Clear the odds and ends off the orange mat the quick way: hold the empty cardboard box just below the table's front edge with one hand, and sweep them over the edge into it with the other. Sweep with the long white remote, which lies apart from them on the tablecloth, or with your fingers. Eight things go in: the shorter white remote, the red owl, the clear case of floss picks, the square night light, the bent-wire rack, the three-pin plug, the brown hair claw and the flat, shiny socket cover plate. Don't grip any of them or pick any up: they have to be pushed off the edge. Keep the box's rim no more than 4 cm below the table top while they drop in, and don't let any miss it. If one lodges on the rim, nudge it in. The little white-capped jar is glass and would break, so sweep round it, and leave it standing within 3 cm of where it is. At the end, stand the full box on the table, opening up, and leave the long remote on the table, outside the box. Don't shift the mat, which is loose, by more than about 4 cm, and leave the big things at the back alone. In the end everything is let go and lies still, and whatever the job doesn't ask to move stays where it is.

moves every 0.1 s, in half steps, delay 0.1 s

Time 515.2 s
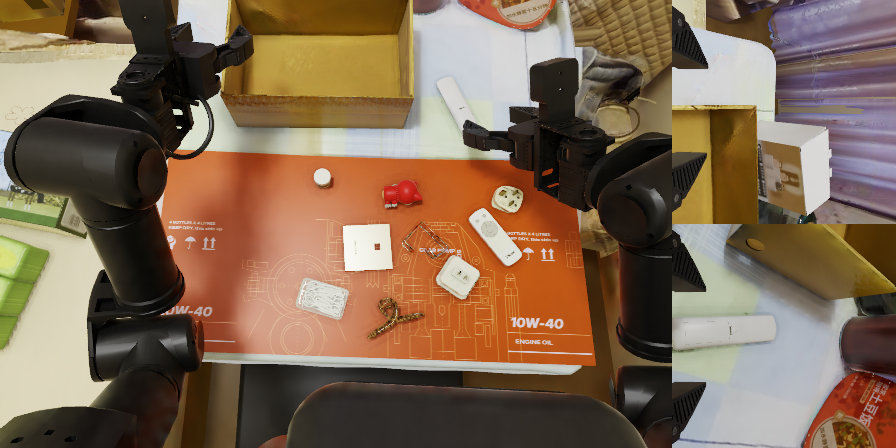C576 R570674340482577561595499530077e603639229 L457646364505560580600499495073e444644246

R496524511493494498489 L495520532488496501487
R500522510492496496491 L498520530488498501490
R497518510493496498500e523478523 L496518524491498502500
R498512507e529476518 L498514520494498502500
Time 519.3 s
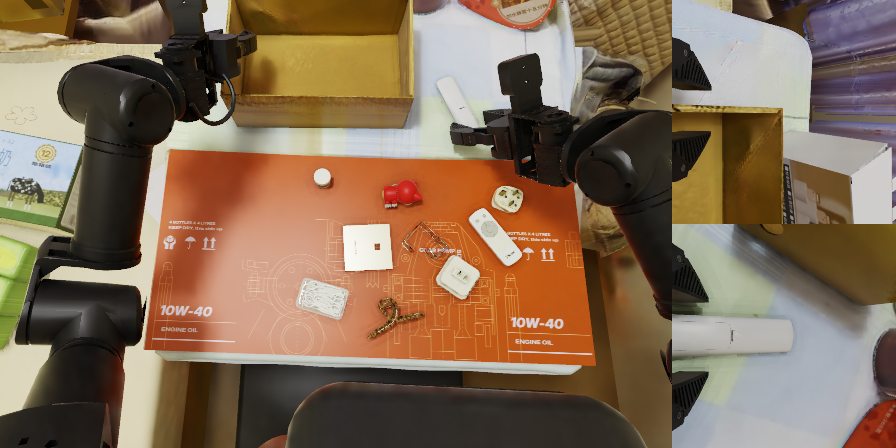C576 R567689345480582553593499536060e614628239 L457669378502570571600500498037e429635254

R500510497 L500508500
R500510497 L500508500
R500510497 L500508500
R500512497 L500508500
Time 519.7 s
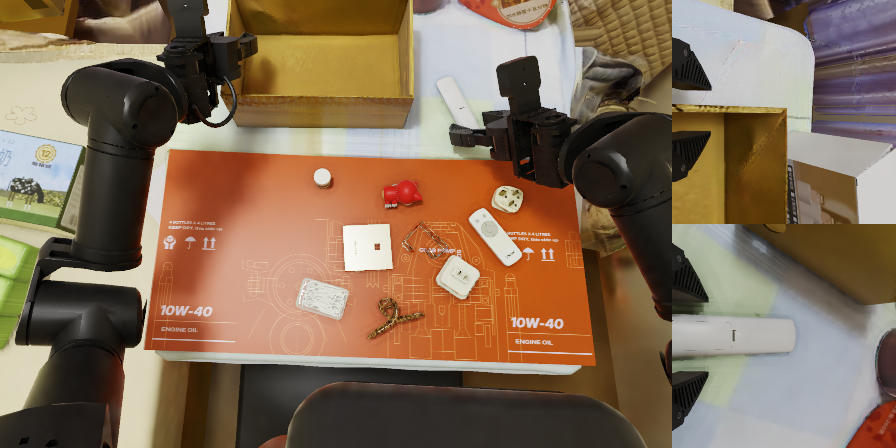C576 R567690345480582554593499536060e614628239 L457671378502570571600500498037e429635254

R502514496 L500508500
R500500500500500500500 L500500500
R500500500 L500500500
hold
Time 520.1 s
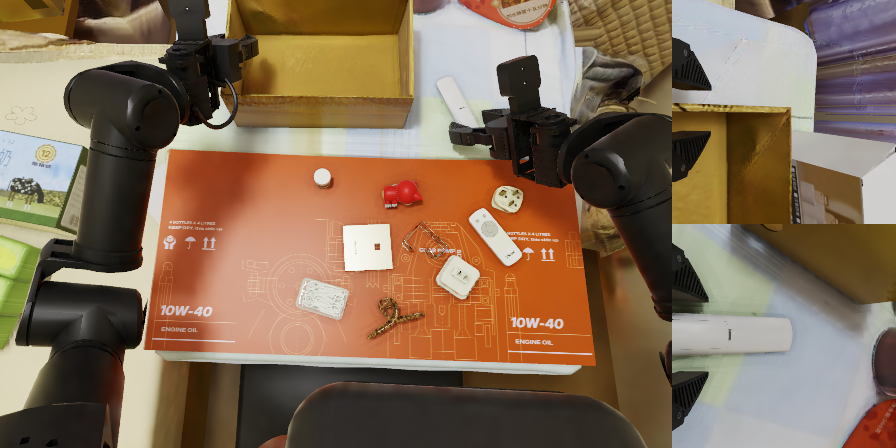C576 R567690346480582554593499536060e614628239 L457672377502570571600500498037e429635253

hold
R499496498500500500491 L498498501500500500478
R499492498500500500491 L498498501500500500478
R499494498500500500460 L500498500500500500469
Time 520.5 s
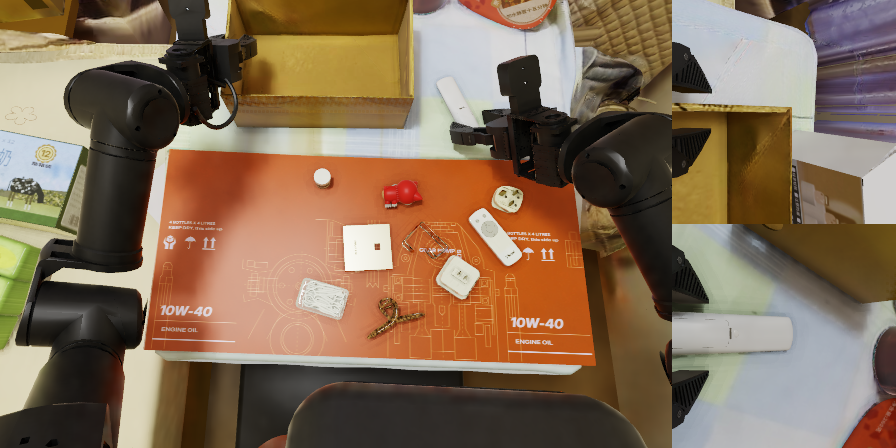C576 R567690346480582554593499536054e614628239 L457672377502570571600500498020e429635253

R497496500500500500460 L500498500500500500480
R497498500500500500460 L500500500500500500490
R497498500500500500464 L498500501
R497500500500498500464
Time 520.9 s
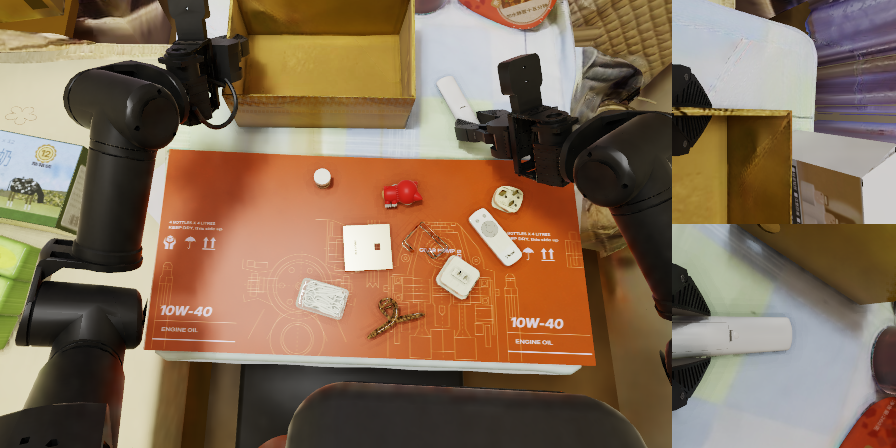C576 R567689346481582554593499535037e614628239 L457672377502570571600499498004e429635253

R499500498500498500464
hold
hold
hold
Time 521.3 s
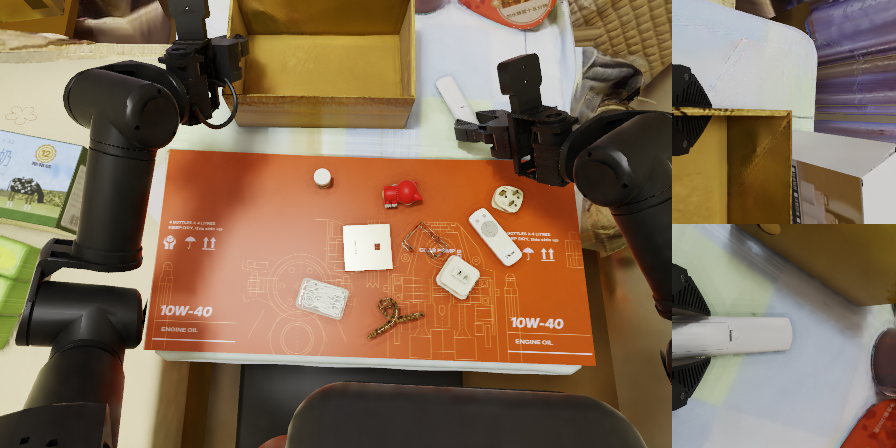C576 R567689346480582554593499536037e614627239 L457672378502570571600499498004e428635254

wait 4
R502472496 L498466494500500497497
R505446494 L495432486501500494497
R509426498 L494408489504500492497
R510424500 L497402492504500489497
R505452504 L502440496502500493497
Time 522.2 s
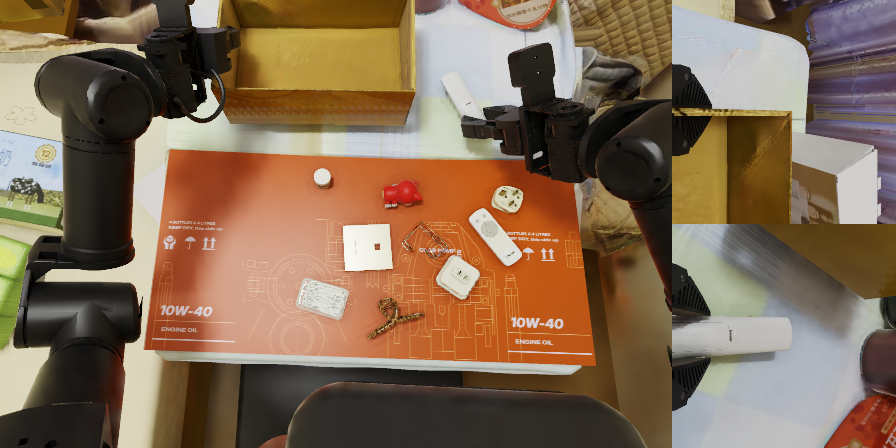C576 R568680344480582553593499537037e615626239 L456661374504571570600497498004e428634255

R502480506 L502472503
L506494501
L506494501
L506494501
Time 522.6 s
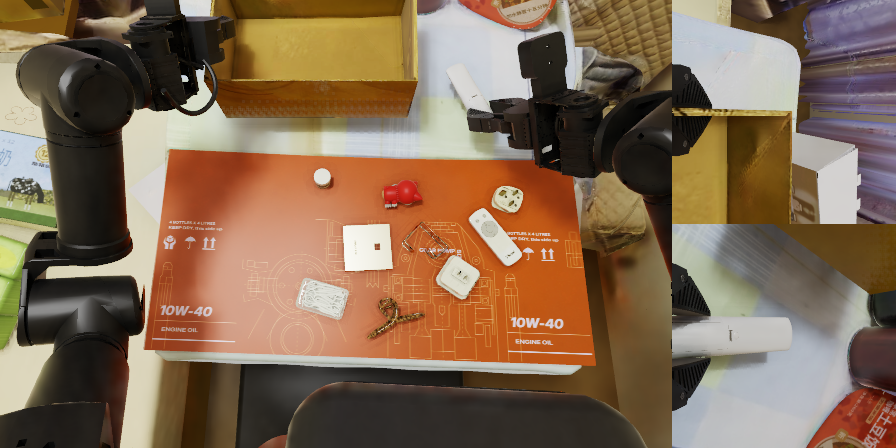C576 R569676344480582554593499536037e615626240 L455656374504570571600496498004e429634256

L506494501
L506496501
L504498502
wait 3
R504498499500494500490 L489500473
R509494498500486500490 L477500444
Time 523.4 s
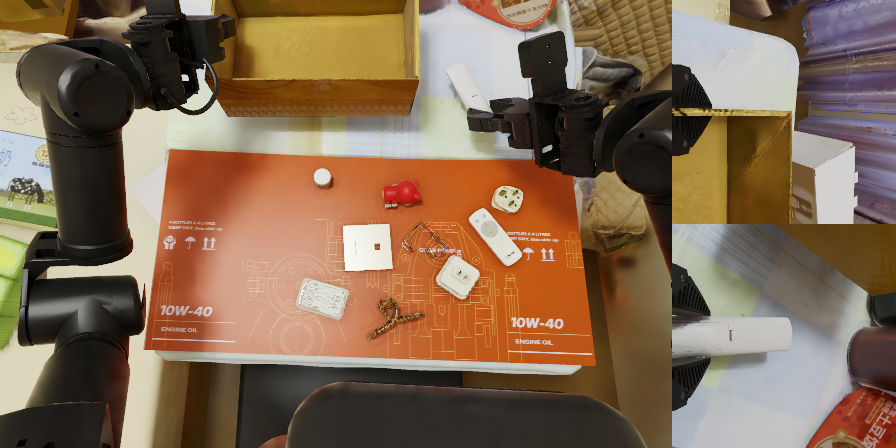C576 R568675344478582553592500538037e617624240 L456654373506570571600494498004e428634254

R518492501502484499490 L466504430
R517494502502488499490 L472502454e457506458
R516496501499488498490e530466502 L473502452e448500457
R514494499499486498490 L466504440
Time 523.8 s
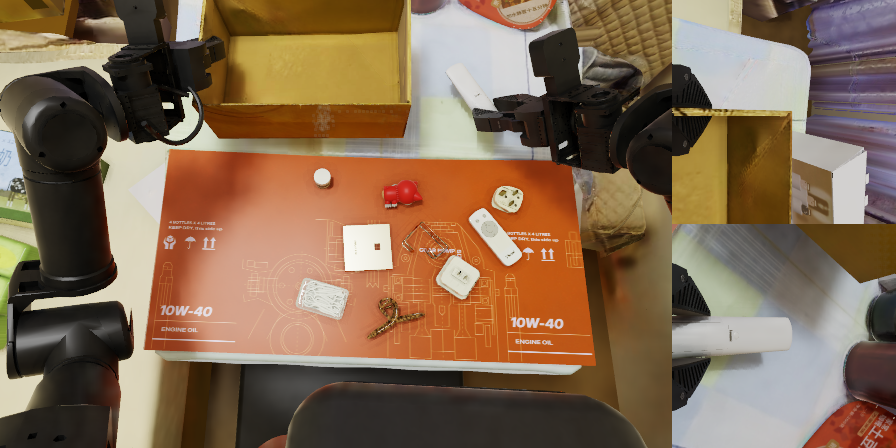C576 R570674344473581551588500547037e622620240 L452654363506570571600494498004e424637247

R521494501500484497490 L469508431
R517498502500490497490 L473504452
R517498499500490497490 L473502452500500503497e445486449
R516496498500484500490 L470500439e431480434
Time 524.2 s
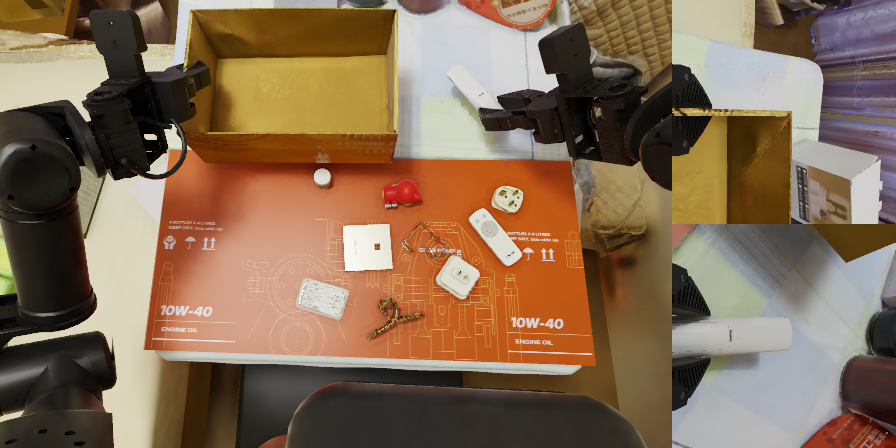C576 R572672344468582548583499555037e626614240 L447655351506570571600494497004e418639237

R523494500500484497490 L463508430
R518496501500490497490 L478508449
R516496501500490500490 L476502453
R517496499500486500490 L473500440501502502497e459478431
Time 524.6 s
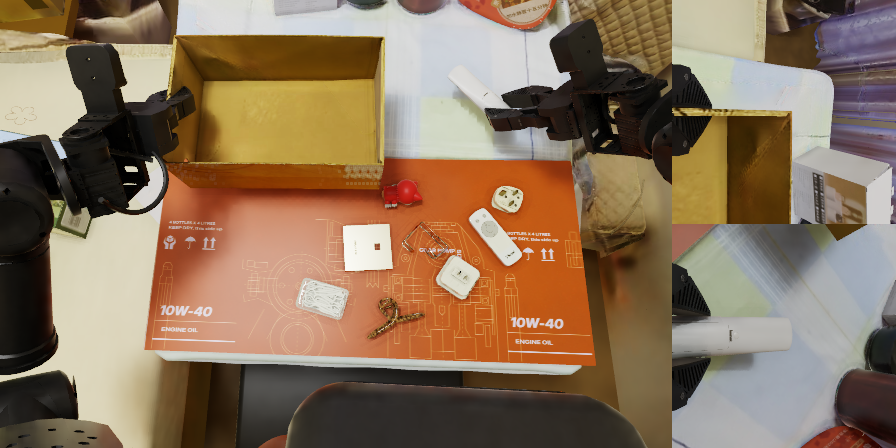C576 R573671343462581544576500565037e630609240 L441655339506570571600495497004e408636223

R524496502500484497490 L466502430e456472418
R516498501500488497490 L475504448
R517496499500490497490 L479504450
R517496499499486498490 L473500440
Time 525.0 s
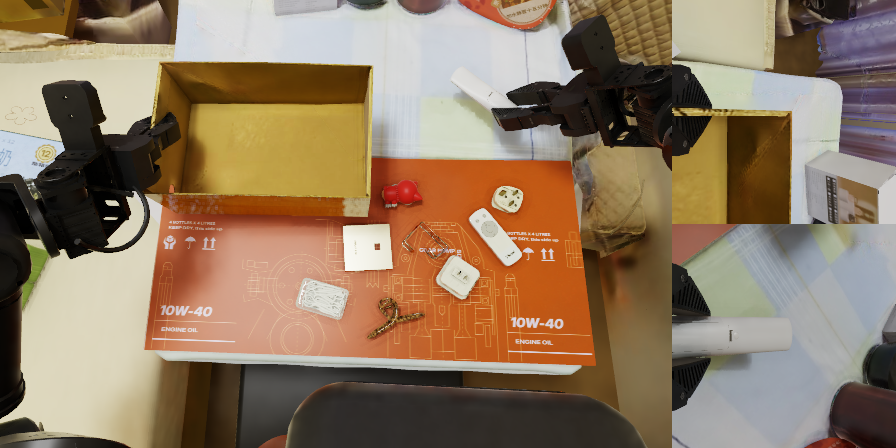C576 R576670343459582540569499572037e632605240 L436655328506569572600496497004e403633209

R521494501499484498490 L469504431e490480419
R517496502502490499490 L476504450e487478441
R518496501502490499490 L476504450498500504497
R519498498499486498490 L473502440
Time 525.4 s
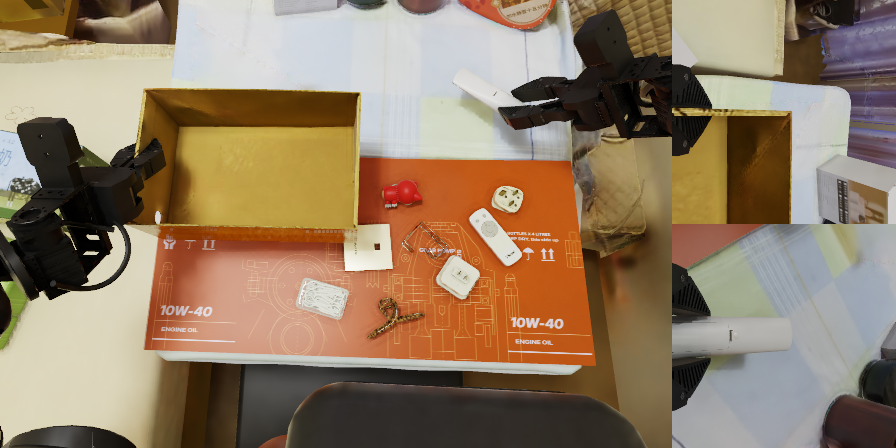C576 R578668343455581536561499579037e633602240 L432655317505570572600496496004e403630196

R523496500499484498490 L467504429
R516496501502490499490 L476502450
R518498501502490499490 L475502448
R516498498499486498490 L473502440e517466418
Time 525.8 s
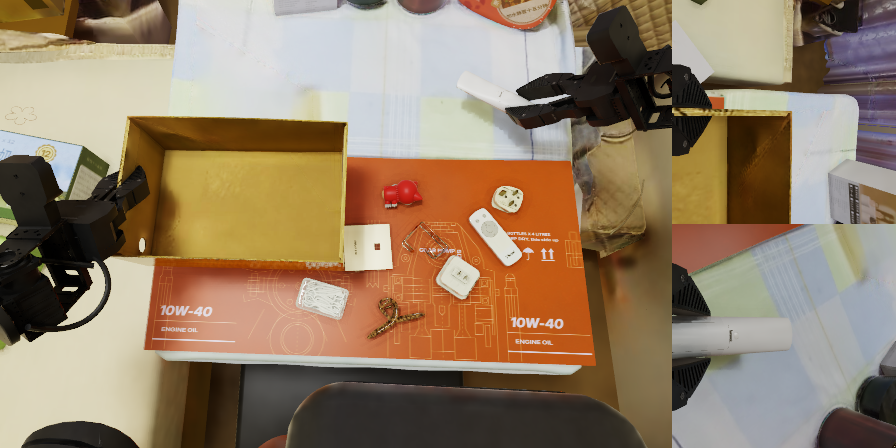C576 R580667343451581532553499585037e634600240 L427655306506570572600496496004e406627182

R523496500499484498490 L467504429e524456408
R517496502500490500490 L478504449
R518498501500490497490 L478504449
R516496498500484497490 L475500438500502503497
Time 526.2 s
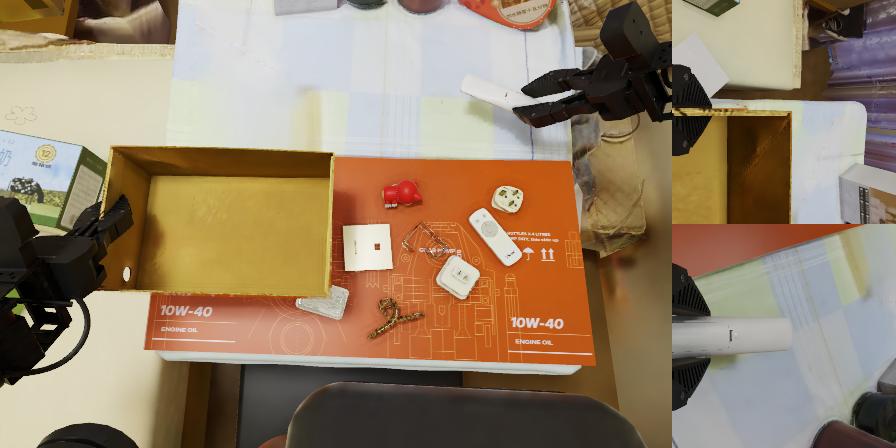C576 R582666343449582526544499590037e634599241 L422655295505569572600496496004e411620167

R518494501500484500490 L469504428
R516496501500490500490 L481504449
R513498500500490500490 L481504449
R514496499499486498490 L479502438
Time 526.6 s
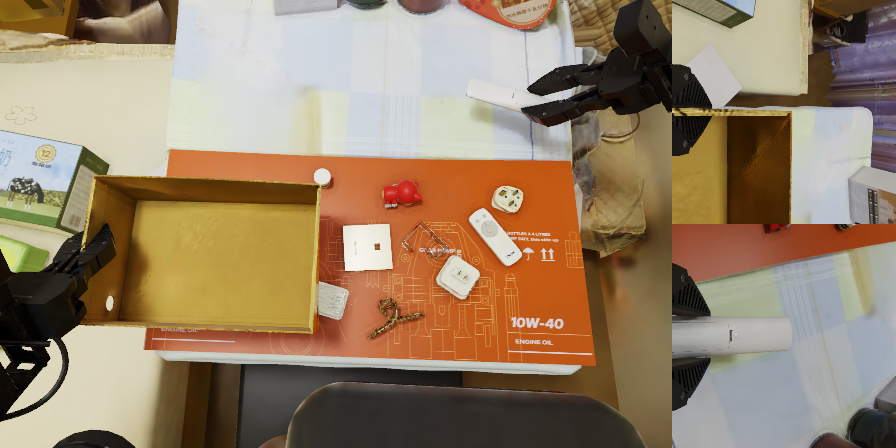C576 R585664342446582522536499593037e633599242 L417655284505570572600498495004e418611156

R518496501499484498490 L474506424e553408431
R511496501500488500490 L484506447e527418453
R513496500500490500490 L483508442
R513496497500486500490 L481506434
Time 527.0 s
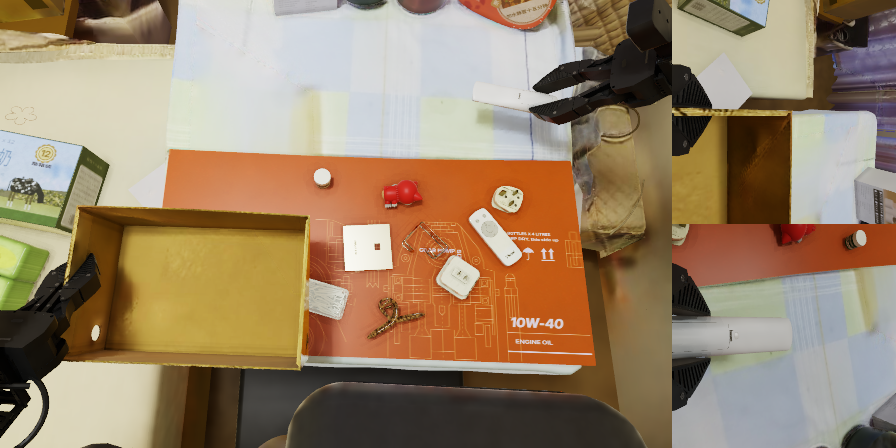C576 R587663342445582516526499597037e632599244 L414655273505569572600498495004e426597145

R517494499502484499490 L478508423e554412465
R513498500499488498490 L485508445e522418480
R513496500499488498490 L487510441
R513494497500486500490 L488506433
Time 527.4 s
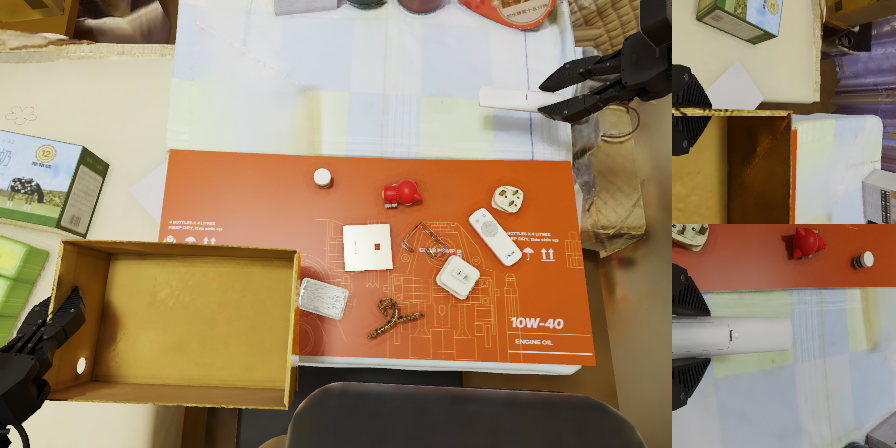C576 R589661341443582509514499599037e631598247 L410655260505569572600498495004e436581139

R518492496500484500490 L484508421e520392497
R513496497500490500490 L490510442e496404505
R512494496500490500490 L494514437
R517492489499484498490 L496506432
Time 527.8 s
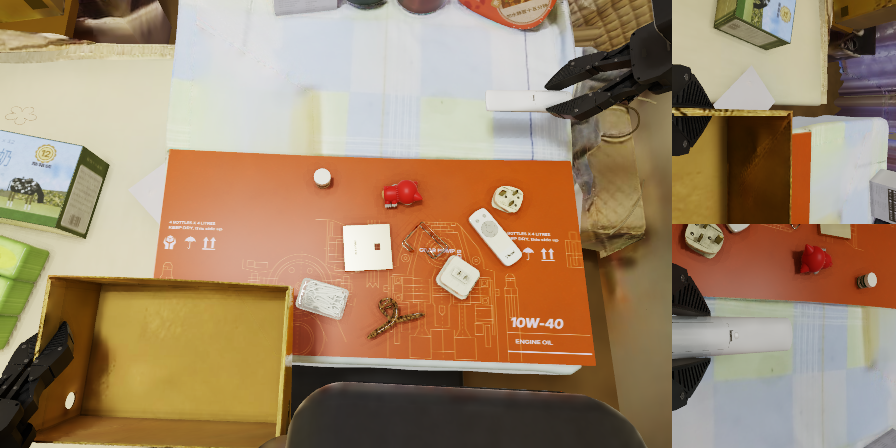C576 R591660341443582504506499600037e629598250 L408655250505569572600498495004e439567139

R518490491500484497490 L490508419e498416520
R514494495502490499490 L493510439e488438520
R515490483500490500490 L495514438
R518484471498488501490 L496512432
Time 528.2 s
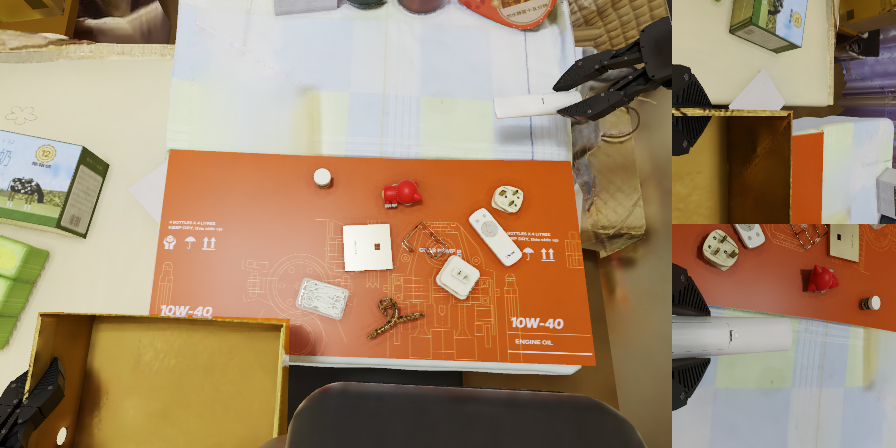C576 R594658338443582498494499600037e629597251 L407656236505569572600498495004e439554142

R522480470500488500490 L492514425e500470510
R522476457 L496530432e486486508
R519470442 L499548437
R518480451e539468452 L500540457
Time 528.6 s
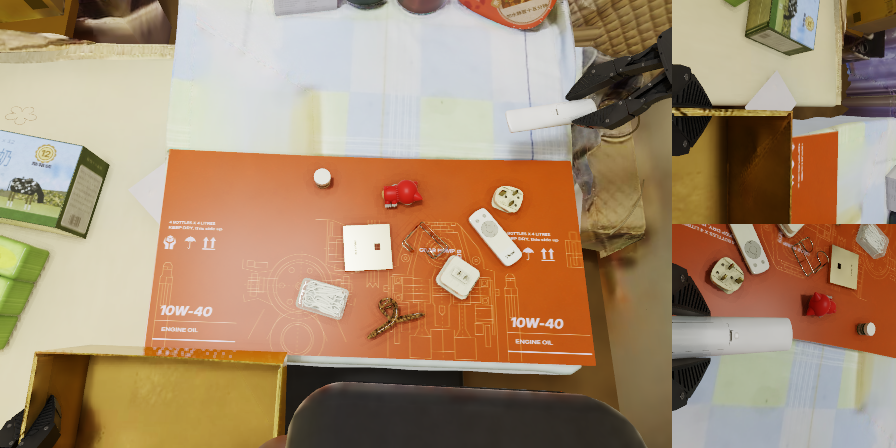C576 R597652330442582495489498599037e632595247 L405661223504570571600498495004e438553142

R512496476e518478481 L500548474e464522503
R505504491 L501562482e448532505
L504576476
L502548486
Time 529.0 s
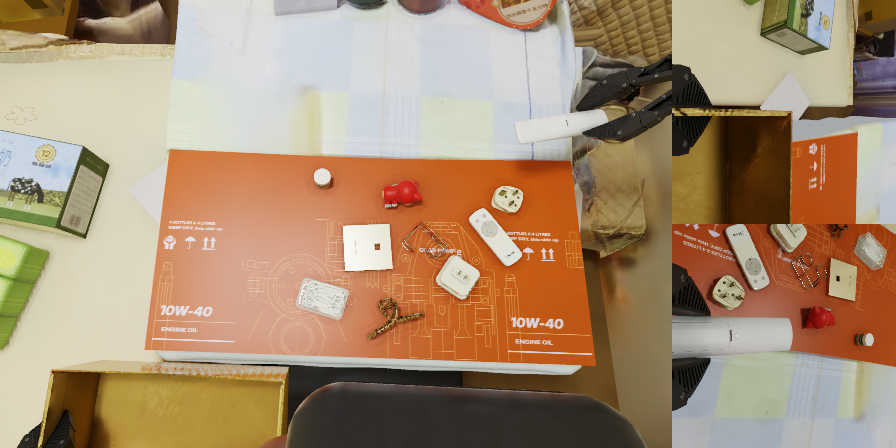C576 R598651327443582495489498599037e636592242 L405670219504570571600498495004e433558142

L502548496e458528508
L502564499e446540512
L509578495
L505554496
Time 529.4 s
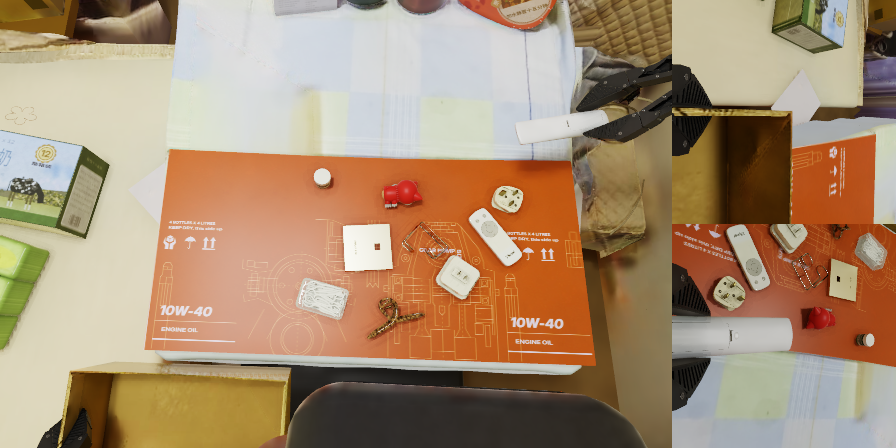C576 R598651326443582495489499599037e636592242 L405683218504570571600498496004e426568143

L507552499e472540509
L509566498e469552512
Re501488504 L517576499
Re501486504 L510554500
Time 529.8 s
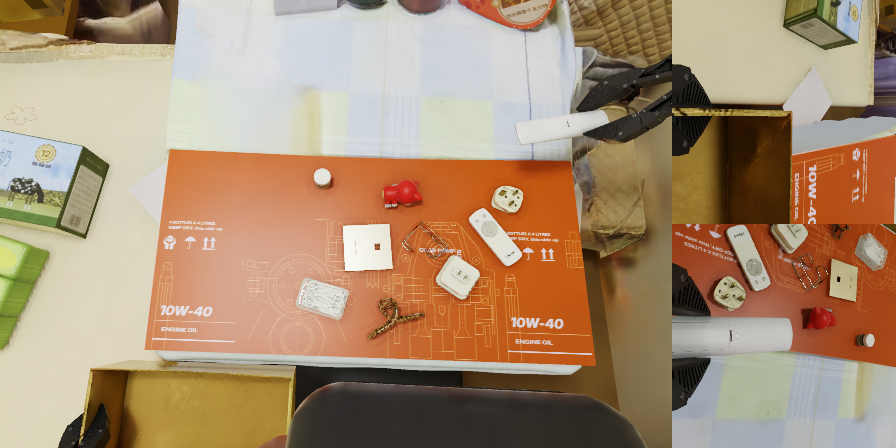C576 R598651326443582495489498599037e636591242 L406694218504570571600498496004e423577143

L520548502
L528552501
L531550501e492540509
L519534498e486524511
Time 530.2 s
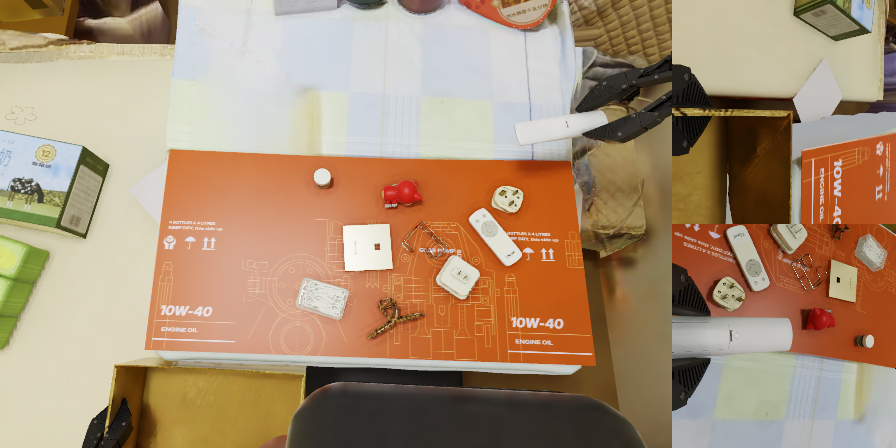C576 R598651326443582495489499599037e636590242 L411705219504570571600498496004e423586144

L526520498
L529512498
L527508499
L523508500
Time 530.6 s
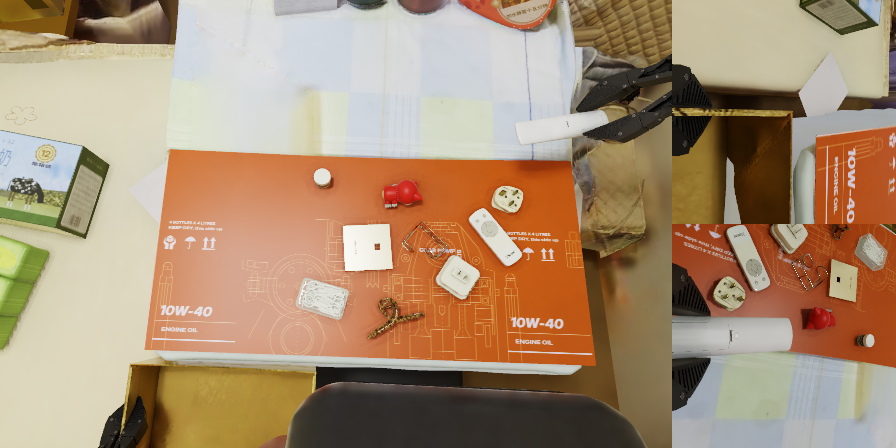C576 R598651326443582495489499599037e636590242 L415707219504570571600498496004e422589144

L518506501e489502506
L517506499e485500507
L519504498
Re501488504 L519506498
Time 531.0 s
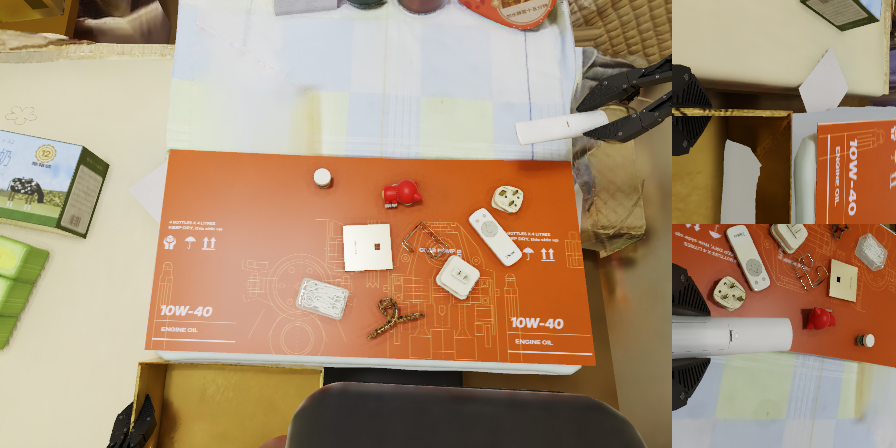C576 R598651326443582495489499599037e636590242 L418709219504570571600498496004e422590145

Re501488504 L514504499
L509504498
L504502499
hold
